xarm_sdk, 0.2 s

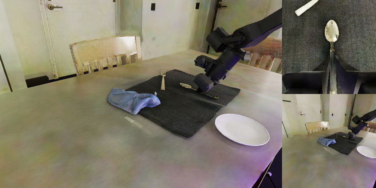R 525 -82 16, 45 6 -89, 12 -99 -1, 9. Camera 194 512 331, 66 -58 -47, -64 -77 3
arm.set_servo_cartesian([524.7, -81.8, 16.4, -179.5, -27.3, 6.6])
arm.set_gripper_position(85)

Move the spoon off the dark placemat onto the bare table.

arm.set_servo_cartesian([524.7, -82.0, 16.6, -179.5, -27.2, 6.6])
arm.set_gripper_position(0)
